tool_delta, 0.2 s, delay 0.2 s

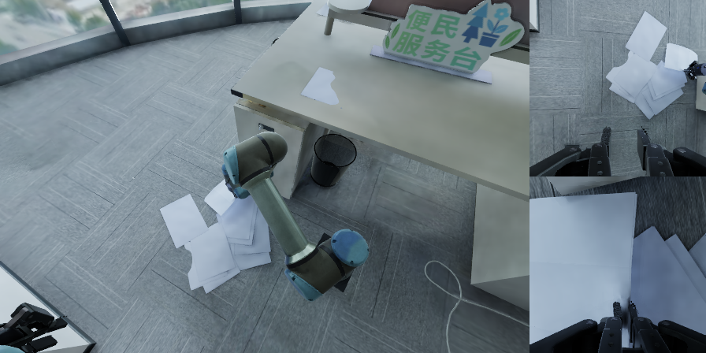R -181 1262 632, 1 100 0, 73 -1 -68, 9. L -397 511 -27, 12 97 23, 45 -26 85, 29. Camera 1365, 0 85 52, 100 0 0

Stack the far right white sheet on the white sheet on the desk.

R490493480500500500491 L500500500500500500501
